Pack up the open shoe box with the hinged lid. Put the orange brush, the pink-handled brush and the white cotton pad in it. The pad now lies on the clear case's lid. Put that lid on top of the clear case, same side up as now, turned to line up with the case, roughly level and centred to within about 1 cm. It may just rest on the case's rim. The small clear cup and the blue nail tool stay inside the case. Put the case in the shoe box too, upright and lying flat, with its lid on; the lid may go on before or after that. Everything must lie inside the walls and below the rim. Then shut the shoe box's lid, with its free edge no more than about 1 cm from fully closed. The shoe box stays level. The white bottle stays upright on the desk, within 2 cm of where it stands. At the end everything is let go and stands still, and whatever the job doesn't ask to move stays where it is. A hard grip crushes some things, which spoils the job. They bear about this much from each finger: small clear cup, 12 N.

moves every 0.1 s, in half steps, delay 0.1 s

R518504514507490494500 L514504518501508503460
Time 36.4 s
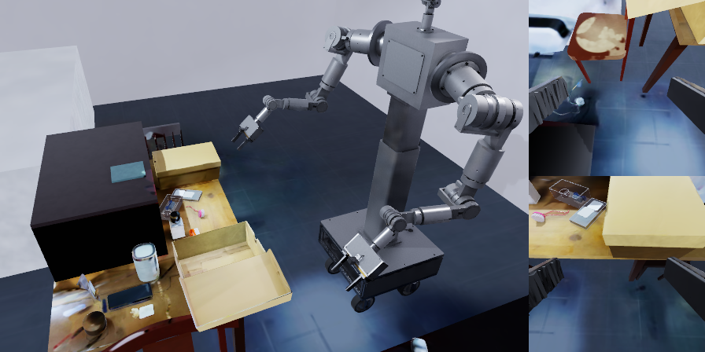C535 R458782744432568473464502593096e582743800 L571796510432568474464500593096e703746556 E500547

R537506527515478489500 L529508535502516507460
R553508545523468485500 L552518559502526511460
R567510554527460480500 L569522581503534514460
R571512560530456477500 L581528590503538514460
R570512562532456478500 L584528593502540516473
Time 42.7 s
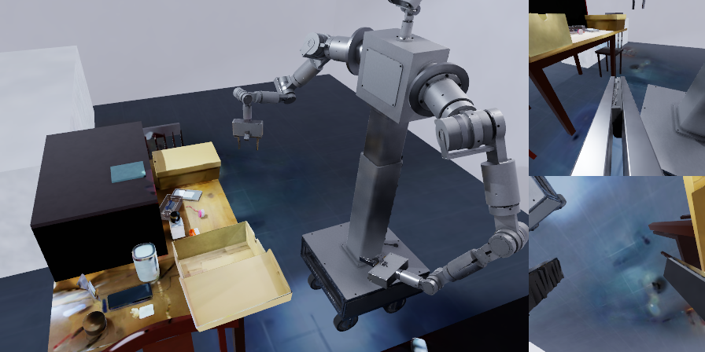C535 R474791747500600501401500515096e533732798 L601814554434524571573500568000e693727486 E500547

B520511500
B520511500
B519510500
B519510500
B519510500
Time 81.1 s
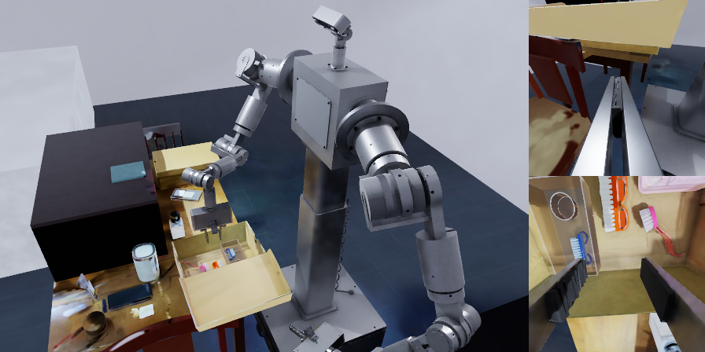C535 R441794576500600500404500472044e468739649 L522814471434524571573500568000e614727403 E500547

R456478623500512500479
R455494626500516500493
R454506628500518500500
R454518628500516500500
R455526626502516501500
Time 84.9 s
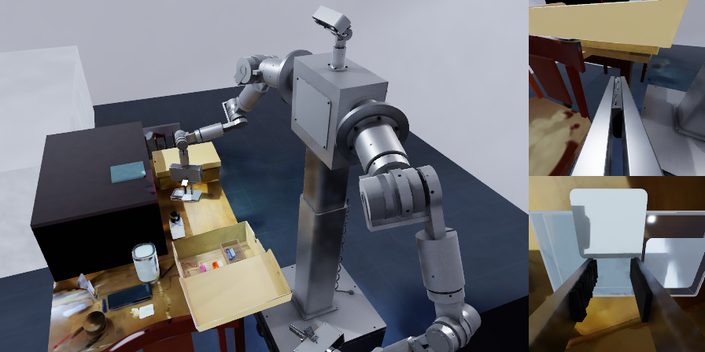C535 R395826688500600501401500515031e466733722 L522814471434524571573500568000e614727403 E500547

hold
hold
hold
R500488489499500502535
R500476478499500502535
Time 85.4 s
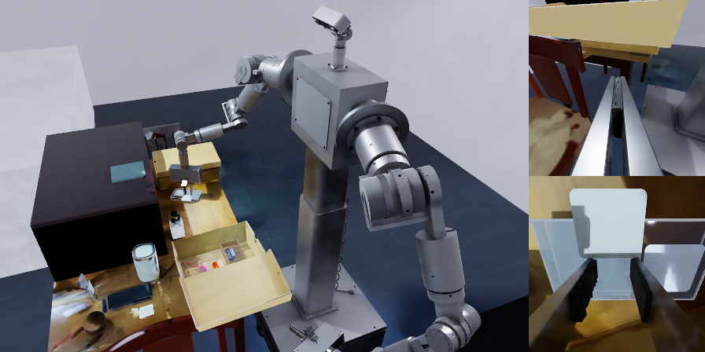C535 R395825686500600500401500515053e465733720 L522814471434524571573500568000e613727403 E500547

R497484458500500500512
R492494439
R492504443
R495512457
R498522478
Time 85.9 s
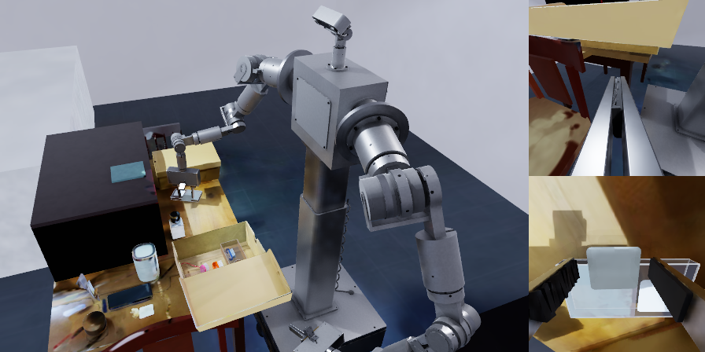C535 R394825674500600501401500515066e464736714 L522814471434524571573500568000e613727403 E500547

R500530494
R501520498500500500495
R501506498500500500495
R500500500500500500494
R500500500500500500494
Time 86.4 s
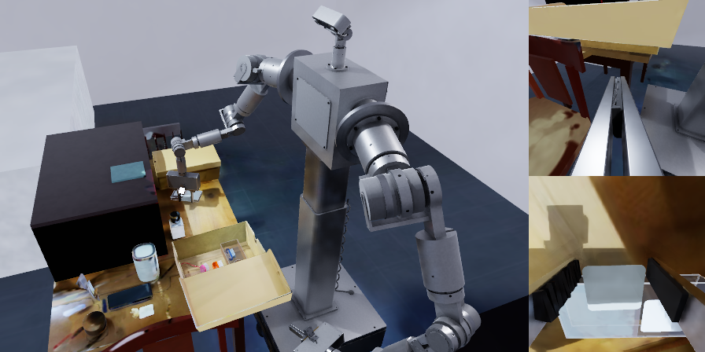C535 R394828674500600500401500516058e463736712 L522814471434524571573500568000e613727403 E500547

R500500500500500500494
R500500500500500500494
R500500500500500500494
R500500500500500500494
R500500500500500500494
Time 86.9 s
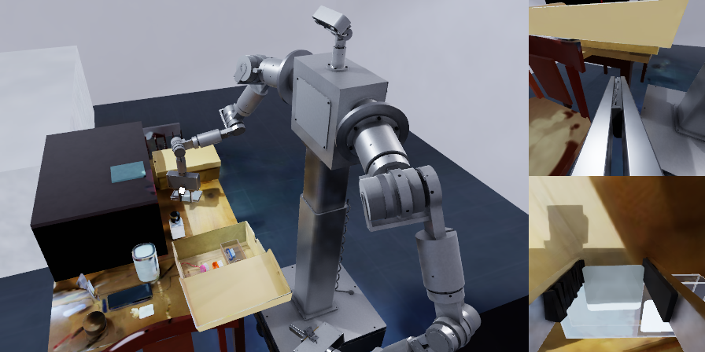C535 R394828674500600500401500516053e463736712 L522814471434524571573500568000e613727403 E500547

R500500500500500500495
R507478488500498500507
R511454477
R524450443500494500500
R539452410500490500500
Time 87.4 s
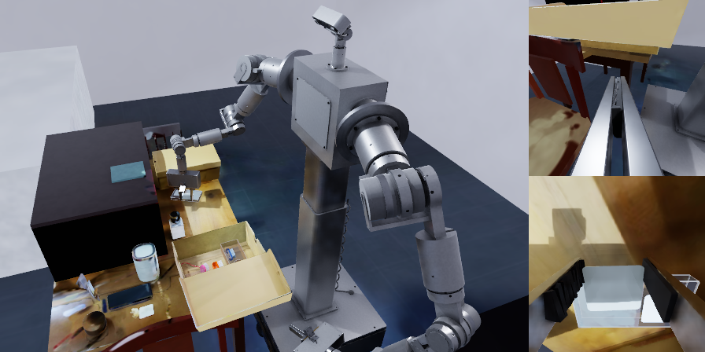C535 R397821668500600501401500513053e464737710 L522814471434524571573500568000e613727403 E500547

R548454394498488499500
R549454390498486499500
R550454388499488502500
R548456388499488502500
R549458386500486500500
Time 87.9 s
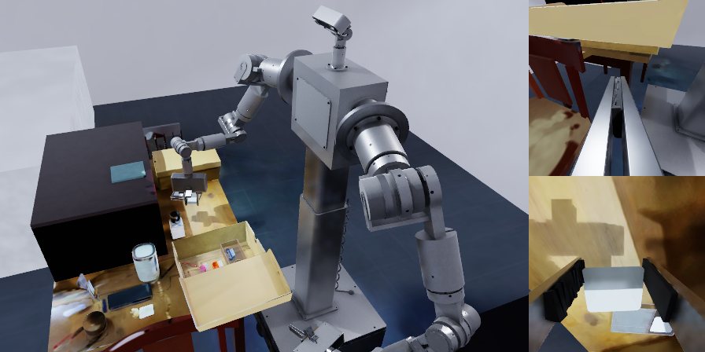C535 R412807636500600501400500500053e465741694 L522814471434524571573500568000e613727403 E500547

R547458385500488500500
R548460383497486501500
R548462383497484501500
R548464383500484500500
R548466381500484500500
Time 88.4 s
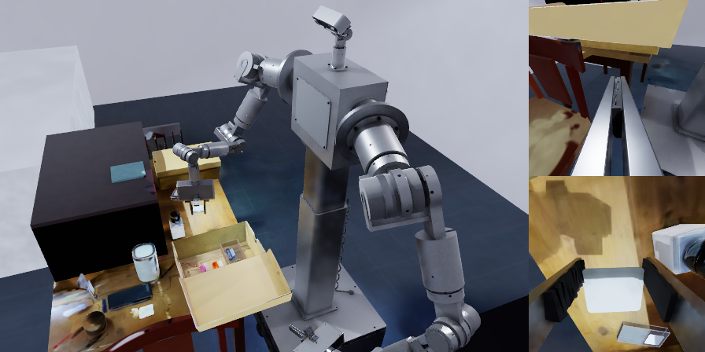C535 R423798609500600501401500487053e465742674 L522814471434524571573500568000e613727403 E500547

R546468381498484499500
R546470381498484499500
R547476379499482502500
R549482380499480502500
R544506393500480500500
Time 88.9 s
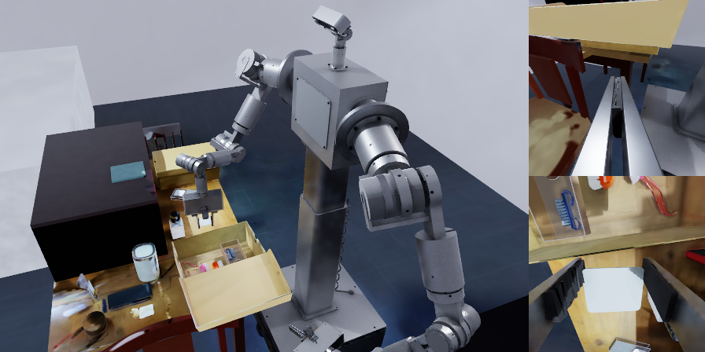C535 R436792577499600500404500471053e466739650 L522814471434524571573500568000e613727403 E500547

R536526407500482500500
R525558441500490500500
R513586471
R505604498501496498500
R501612509
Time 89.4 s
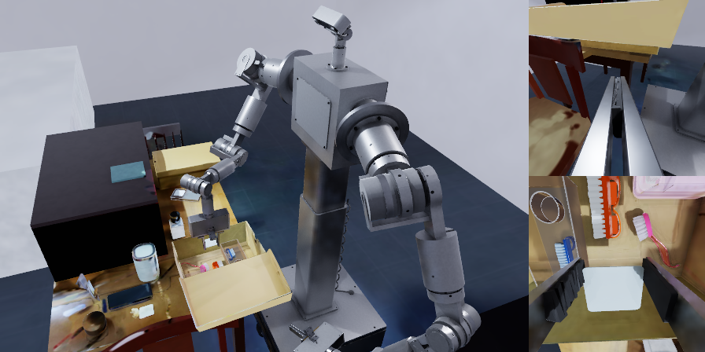C535 R441810563499600500407499462053e469736639 L522814471434524571573500568000e613727403 E500547

R499592513
R501568509
R500550504
R501538503
R499520502500498500514
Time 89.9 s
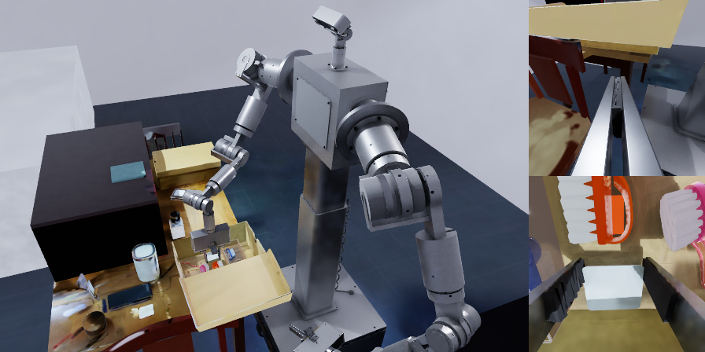C535 R441828565500600500407500462053e470736639 L522814471434524571573500568000e613727403 E500547

R500506500500498500508
hold
hold
hold
hold
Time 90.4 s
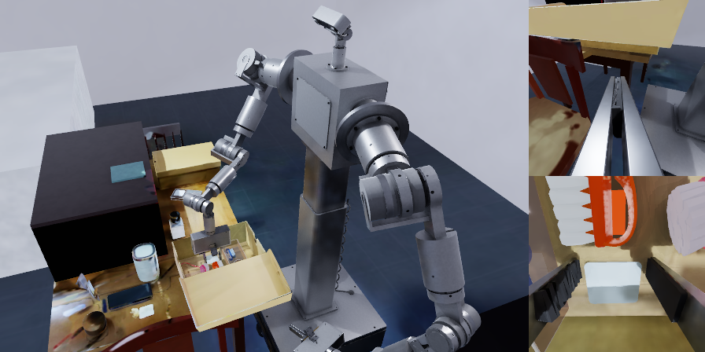C535 R441829565500600500408500462061e470736639 L522814471434524571573500568000e613727403 E500547

R502470501
R502442501
R507414505500532500500
R513392505500564500500
R513390511497572501500
R510392519497574501500
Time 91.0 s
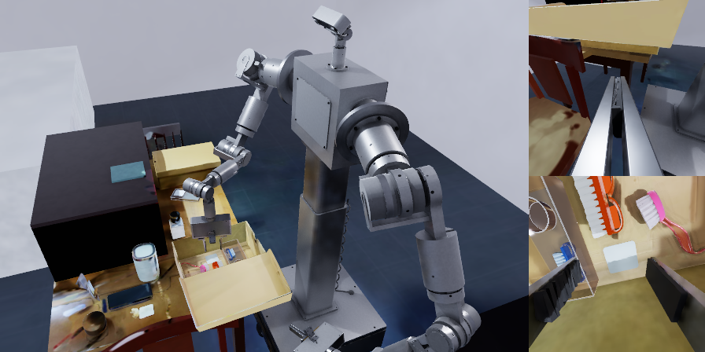C535 R443802568500600500400500506061e474738641 L522814471434524571573500568000e614727403 E500547

R493412546500576500535
R478430569500578500535
R461454594500582500512
R451472610498584499500
R446486616500578500500
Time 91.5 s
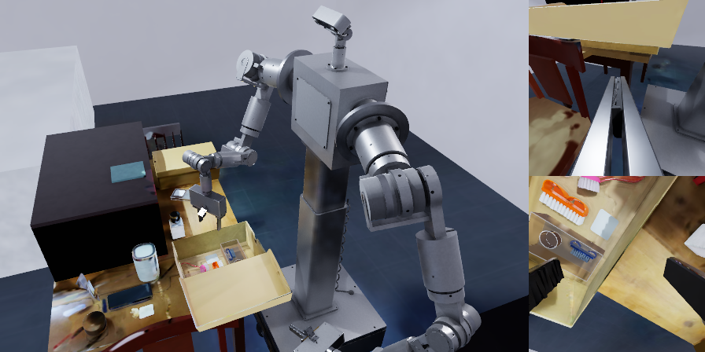C535 R436787587500600500427500568096e479741647 L522814471434524571573500568000e614727403 E500547

R444496616500570500500
R444502616500568500500
R443504617501568498500
R445512618501570498500
R445518618500570500500
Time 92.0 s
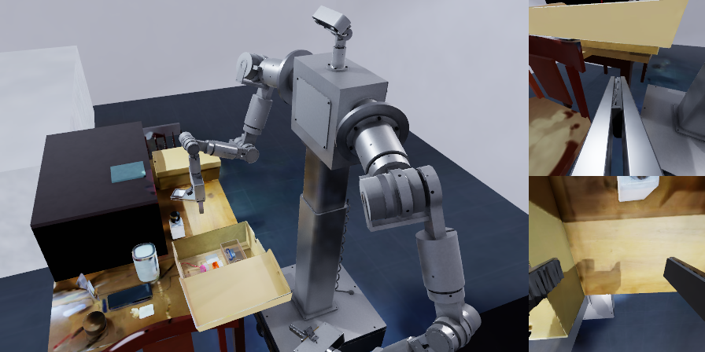C535 R419788621501600500491500600096e480744662 L522814471434524571573500568000e614727403 E500547

R450528618500544500500
R452534617500520500500
R453542615500510500500
R454548613502506501500
R456554612503506499500
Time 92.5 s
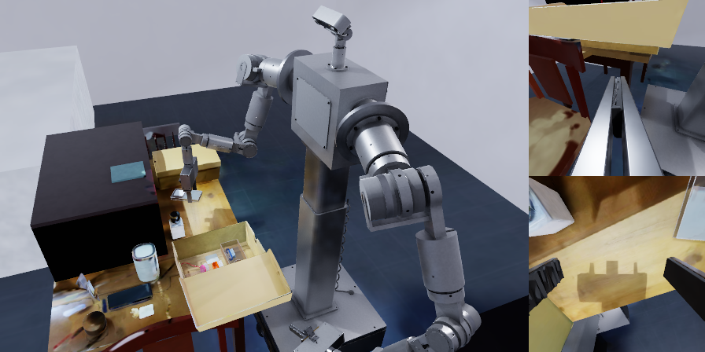C535 R407798648500600499508501600096e479745676 L522814471434524571573500568000e614727403 E500547

R459558611501506498500
R459558611500506500500
R461558611500506500500
R464556604500506500500
R464552598503506499500
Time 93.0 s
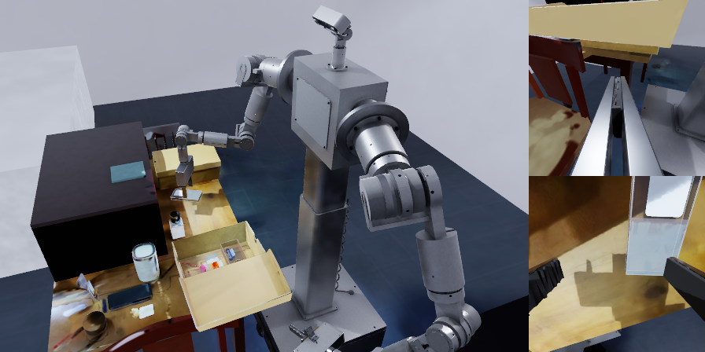C535 R396813677500600499513501599096e475744690 L522814471434524571573500568000e614727403 E500547

R474536572
R482522547500502500500
R491512522
R500502506
hold
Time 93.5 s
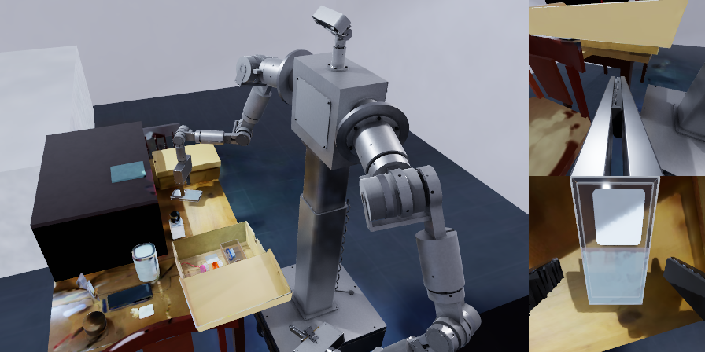C535 R392819688500600500515500599096e472742696 L522814471434524571573500568000e614727403 E500547

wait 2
R499524502
R499546502
R500548500
R501542498
R501524498500500500495
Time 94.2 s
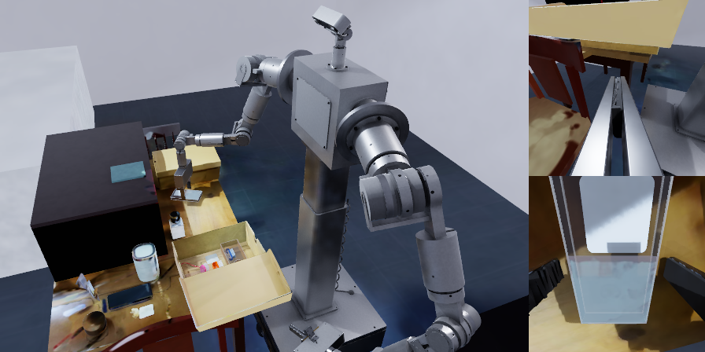C535 R392829688500600500515500599094e472742695 L522814471434524571573500568000e614727403 E500547

R500508500500500500495
R500500500500500500493
R500500500500500500493
R500500500500500500493
R500500500500500500493
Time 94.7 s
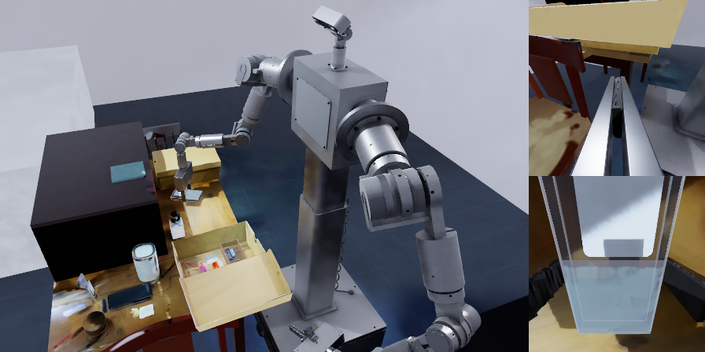C535 R392830688500600500515500599083e471742695 L522814471434524571573500568000e614727403 E500547

R500500500500500500493
R500500500500500500493
R500500500500500500495
R507476488500496500495
R514452475498492499506
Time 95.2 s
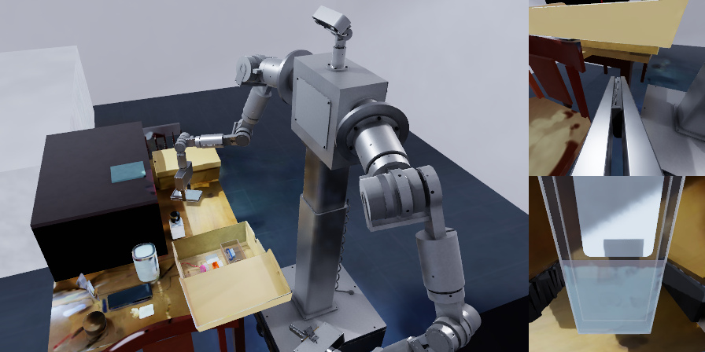C535 R393826686500600500513500599082e474743694 L522814471434524571573500568000e614727403 E500547

R537450439498478499500
R553454409498462499500
R560458395498458499500
R562456391498458499500
R565456390496458499500
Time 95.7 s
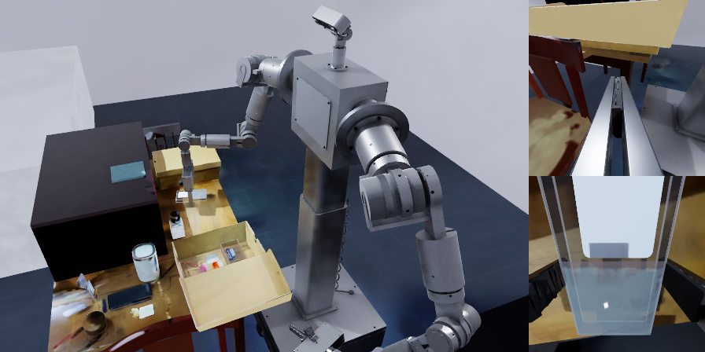C535 R406814664502600499482502598082e480745690 L522814471434524571573500568000e614727403 E500547

R563456389496458499500
R563456389496458499500
R561454388496458500500
R561456388497458501500
R563460387498456499500
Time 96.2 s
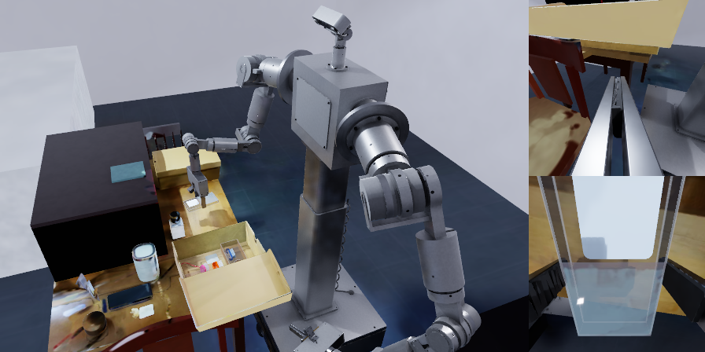C535 R423802635504600497445505583082e484746680 L522814471434524571573500568000e614727403 E500547

R562464385496454499500
R562466385496452499500
R562470385496446499500
R563474383496442499500
R564478381496440499500
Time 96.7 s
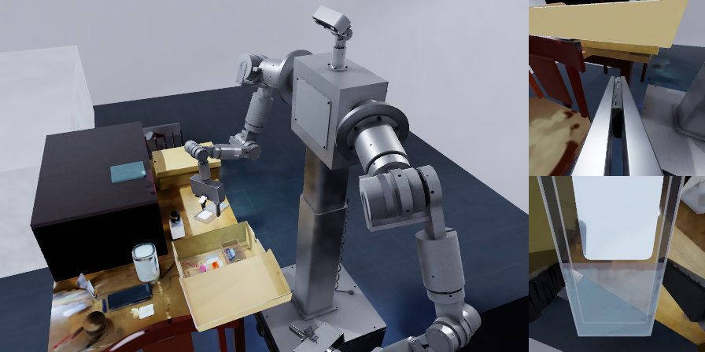C535 R442794601508600497410508542082e482745663 L522814471434524571573500568000e613727403 E500547

R564480381494438500500
R564482381494436498500
R563486383496434499500
R560498390494432498500
R558508400494430498500
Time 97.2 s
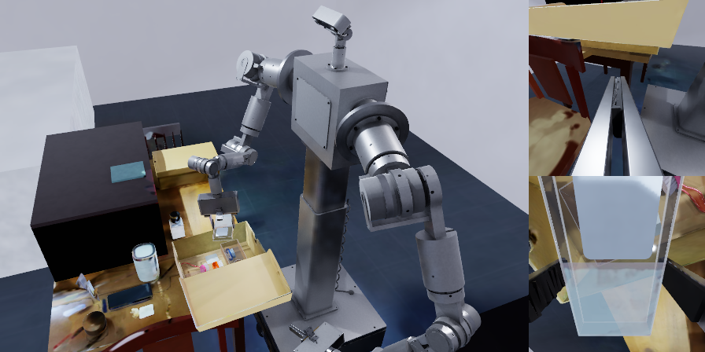C535 R459792570511599498403511480082e479741647 L522814471434524571573500568000e614727403 E500547

R540528441498456499500
R524544477500484500500
R510564508500488500500
R503578525498486499500
R499570523500494500500
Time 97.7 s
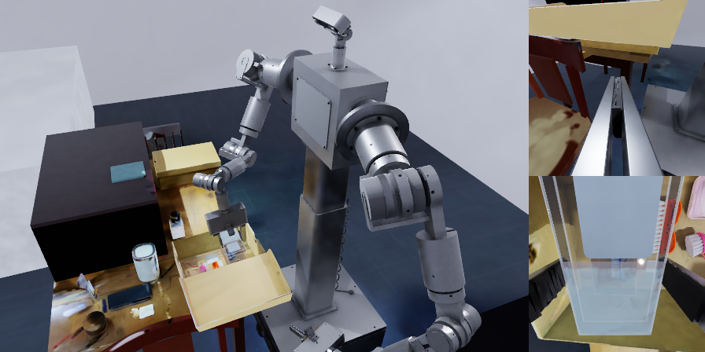C535 R463807567512599499408510461082e479740643 L522814471434524571573500568000e614727403 E500547

R501556513
R502528505
R501508503
hold
hold
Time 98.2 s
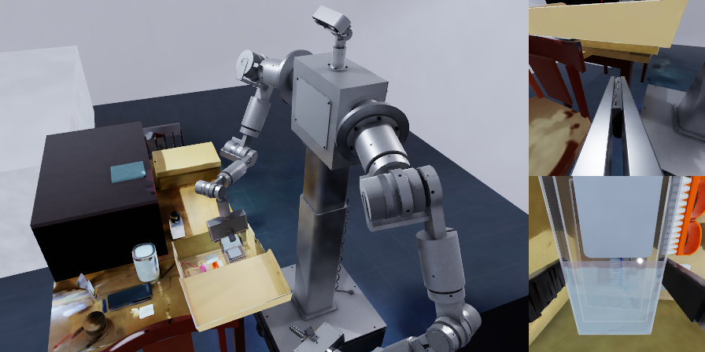C535 R463812568512599499408511462082e480741645 L522814471434524571573500568000e614727403 E500547

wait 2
R499516502
R501530503
R509522499
R517508496
R512508496501500509500
R504514500502500518500
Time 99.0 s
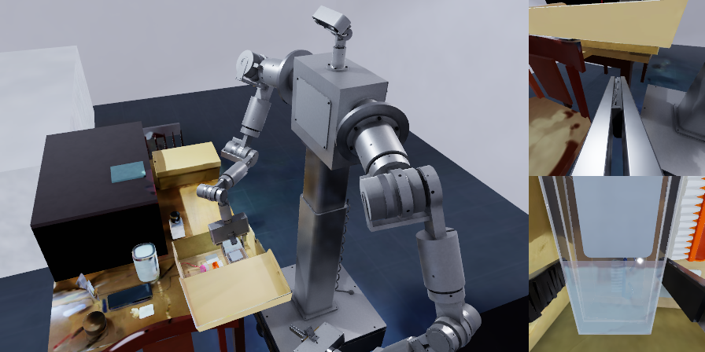C535 R465817568509600499408508461082e482741646 L522814471434524571573500568000e614727403 E500547

R504516500500500515500
R504518500500500511500
R502512501502500505514
R502504501502500501512
hold
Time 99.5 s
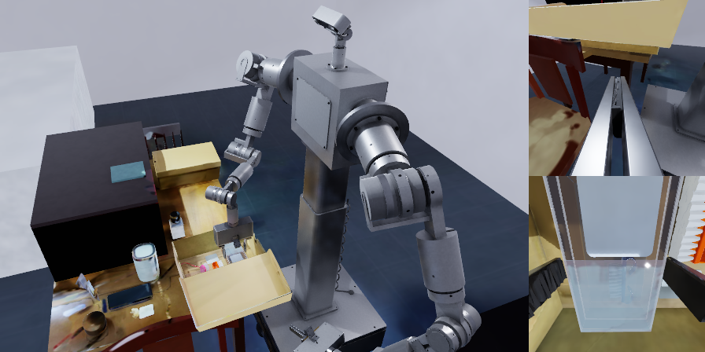C535 R465820568500600500408500461095e485742646 L522814471434524571573500568000e613728404 E500547

hold
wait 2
R499474502 L481506521
R499448502 L461510540
R487432516493502497500 L443512557
R474424533487502495500 L434516564
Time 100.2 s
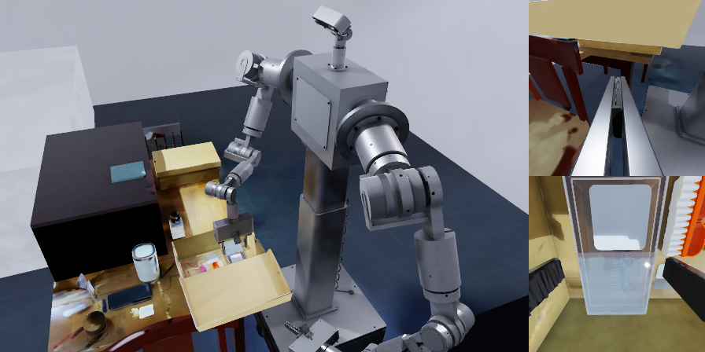C535 R464810569501600498408500462094e484743650 L515816478434524571573500568000e610731408 E500547

R461424556483500493500 L439506566504500501500
R453422570478500491500 L448496566
R447430580476500490500 L461480562
R445438586474500490500 L471464557
R443462596472500489500 L484446535
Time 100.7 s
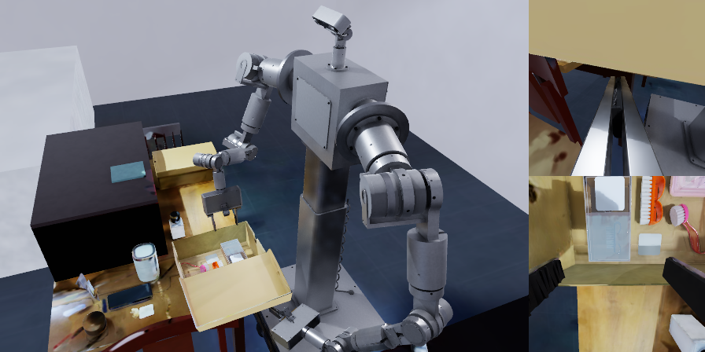C535 R451789590511596474408500461094e479745676 L502812495434523571573500568000e605736414 E500547

R440484603470500488500 L494434515
R446506604466502487500 L500430504
R450522599465502484500 L502430501
R464522580478500489500 L499426504
R472514560491500496500 L497420507
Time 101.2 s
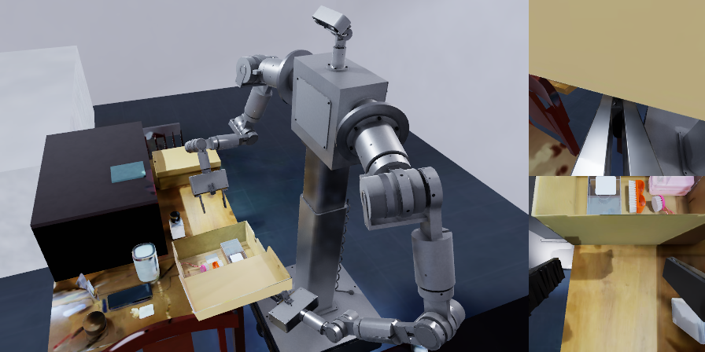C535 R440791611521584450408500461094e480743702 L501795497434523572573500568000e610732410 E500547

R486506529 L493406519
R496502509 L488396530
L483396545497504497500
L478402556492506493500
L471410568490504494500
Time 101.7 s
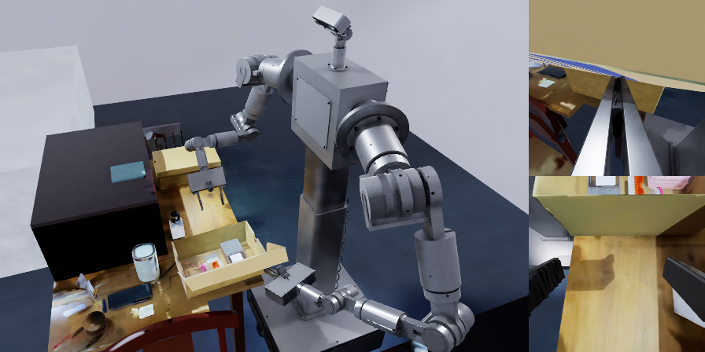C535 R438791615521583449408500461094e480742707 L497767509437529572575500566000e605732407 E500547

L467418577490504494500
L463430589492506493500
L459442593492506493500
L456454601490506492500
L455462605492506493500
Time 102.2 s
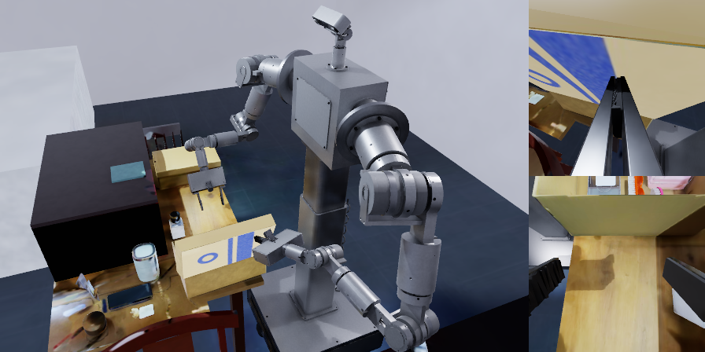C535 R438791615522583449408500461094e480742707 L487753533443542571578500563000e582739419 E500547

L454476606491506494500
L455490609490504494500
L455504609490504492500
L456518607490506492500
L459536600490506492500
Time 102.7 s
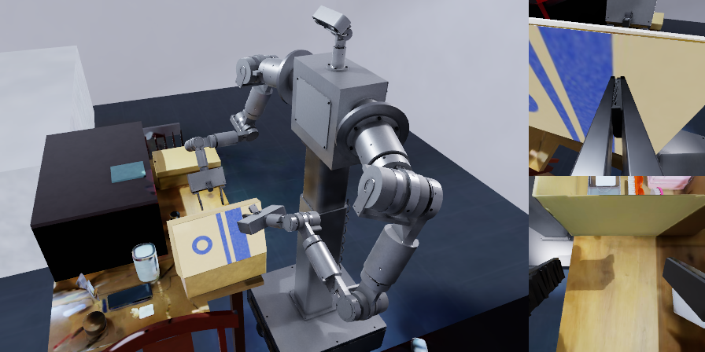C535 R438791615522583449408500461094e480742707 L476755558449552569580500560000e559741442 E500547

L461546594490506494500
L464560587490506494500
L466572581488504493500
L473582569488504493500
L476588561490506492500
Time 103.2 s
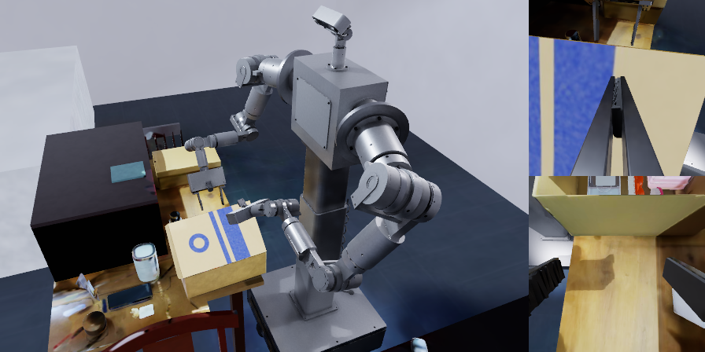C535 R438791615521583449408500461094e480742707 L467773581456562565583500556000e545737463 E500547

L482582545491504494500
L488568532493502497500
L493556523
L494544515
L497534507e490492509
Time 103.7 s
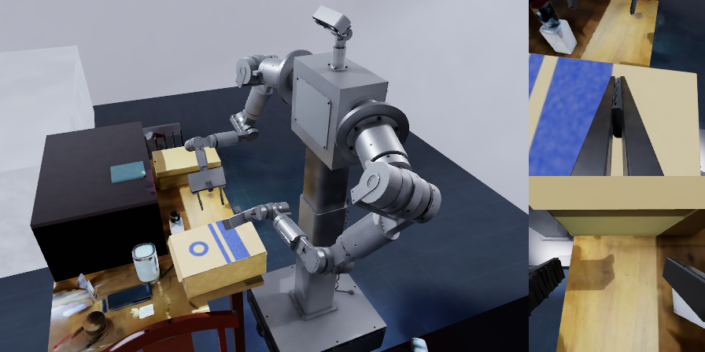C535 R438791615521583449408500461094e480742707 L463791589460567563584500554000e541733475 E500547

L498524506e488494504
L497512501
hold
hold
hold
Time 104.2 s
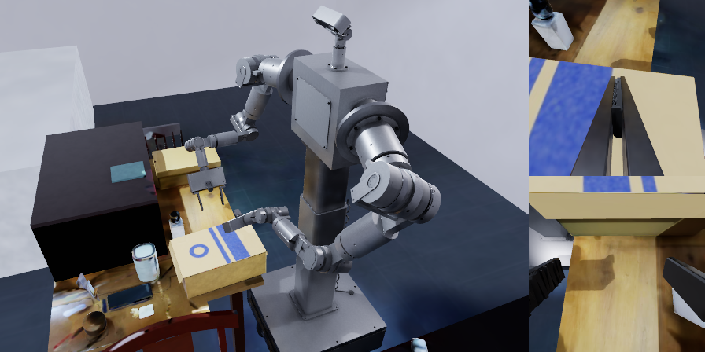C535 R438791615521583449408500461094e480742707 L463794589460567562584500554000e541733474 E500547

L507476488
L513450477
L531444454
L549446435
L544462442
L535472456
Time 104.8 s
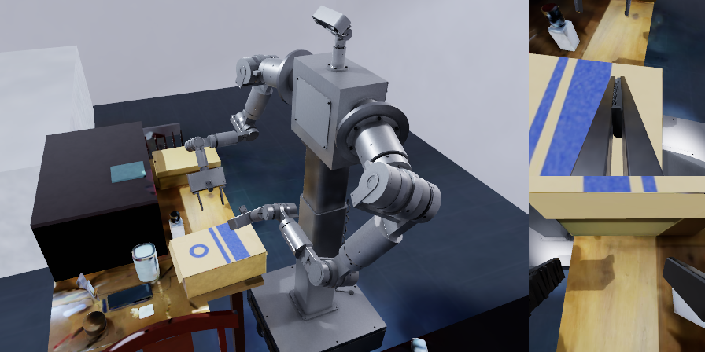C535 R438791615521583449408500461094e480742707 L472781578460567563584500554000e544736463 E500547

L518486477
L505498493
hold
hold
hold
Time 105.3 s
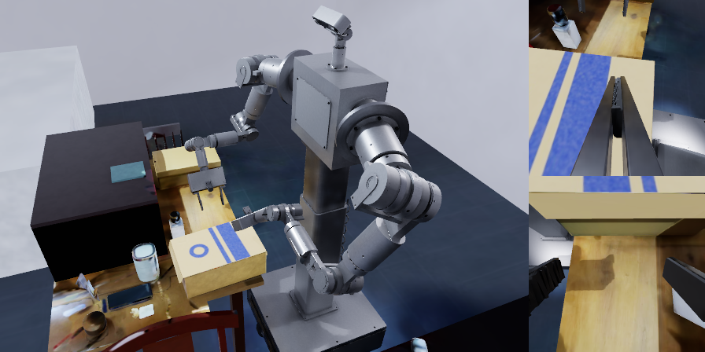C535 R438791615521583449408500461094e480742707 L474779575460567563584500554000e547738458 E500547

hold
hold
hold
hold
hold
